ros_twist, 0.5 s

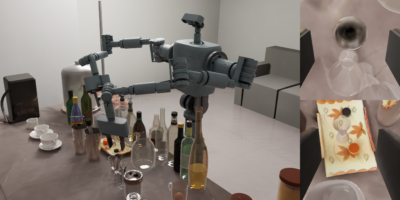R 522 -228 251, 9 61 -79, 99 -15 0, 47. L 623 123 153, -22 -16 -96, -57 82 0, 61. Camera 1333 1480 958, -52 -78 -34, -83 56 0

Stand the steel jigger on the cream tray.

right_twist: {linear: {x: 0.000, y: 0.000, z: 0.000}, angular: {x: 0.00, y: 0.00, z: 0.00}}
right_gripper: {position: 0.046}
left_twist: {linear: {x: -0.015, y: -0.003, z: -0.102}, angular: {x: 0.00, y: 0.01, z: -0.01}}
left_gripper: {position: 0.062}
